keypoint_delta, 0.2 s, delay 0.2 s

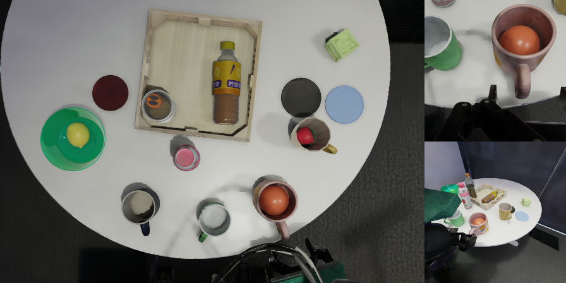R 184 961 -183, -15 81 56, 97 1 25, 76. Camera 1078, 1 100 5, 100 -1 0

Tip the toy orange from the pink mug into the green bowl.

R494551531524501504477500492
